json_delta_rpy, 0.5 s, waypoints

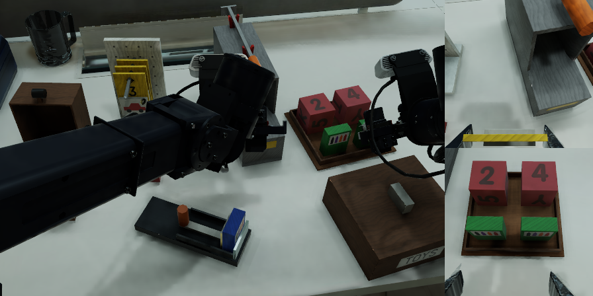R 417 -261 121, 69 12 -71, 17 -99 -1, 59. L 435 -13 136, 76 -13 -64, -16 -99 2, 50. Camera -37 54 602, 67 -10 -73, -14 -99 0

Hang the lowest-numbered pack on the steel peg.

{"right": {"grip": 0.68}, "left": {"position": {"x": 35.1, "y": 142.7, "z": 13.5}, "rotation": {"roll": 0.7, "pitch": 0.4, "yaw": 0.5}, "grip": 0.08}}
